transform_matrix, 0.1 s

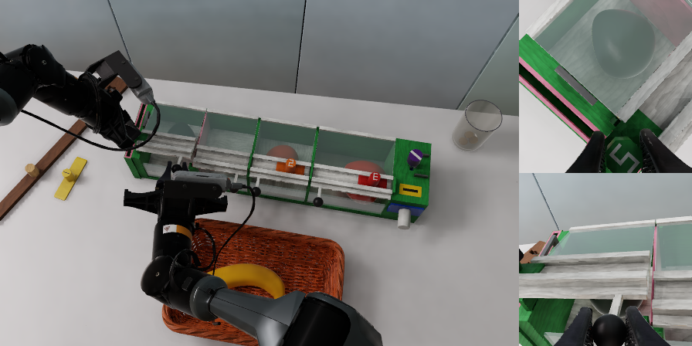R 374 151 125, 91 22 -36, 14 -96 -23, 18. L 434 243 140, 13 -36 -92, -72 -67 16, 16. Camera 20 -35 939, 41 5 -91, 12 -99 0
right matrix: 0.396 0.141 0.907 0.374 -0.161 -0.962 0.220 0.151 0.904 -0.233 -0.358 0.125; gripper: 0.018
left matrix: 0.677 -0.725 0.130 0.434 -0.648 -0.670 -0.364 0.243 0.351 0.162 -0.922 0.140; gripper: 0.016

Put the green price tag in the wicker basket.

right gripper: 0.010
left matrix: 0.668 -0.735 0.117 0.433 -0.659 -0.657 -0.367 0.269 0.347 0.168 -0.923 0.142; gripper: 0.010
